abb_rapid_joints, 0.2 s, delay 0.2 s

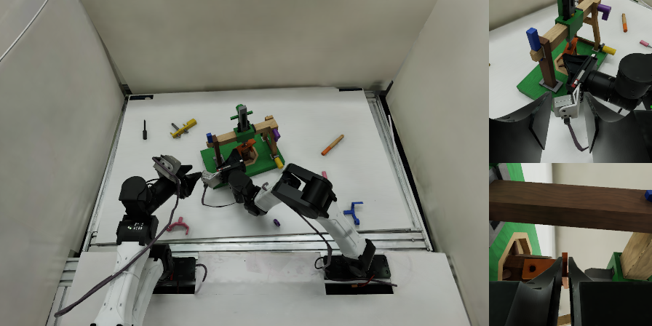R joints 58 134 66 62 37 -87, 395 82 93, 93 36 -9, 8 5 100, 6. L joints -3 28 22 0 37 3, 239 195 235, 78 -62 -8, -63 -78 1, 36. Camera -191 23 964, 53 2 -85, -1 -100 -3
T_ROB_R: MoveAbsJ [57.6,133.7,65.5,61.6,36.5,-86.5], vmax, fine, tool0;
T_ROB_R: g_MoveTo 5.9;
T_ROB_L: MoveAbsJ [-2.6,28.0,21.6,0.4,36.6,2.7], vmax, fine, tool0;
T_ROB_L: g_MoveTo 35.9;

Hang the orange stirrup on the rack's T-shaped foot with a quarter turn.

T_ROB_R: MoveAbsJ [54.2,128.8,56.9,67.5,19.8,-89.1], vmax, fine, tool0;
T_ROB_R: g_MoveTo 0.0;
T_ROB_L: g_MoveTo 35.4;
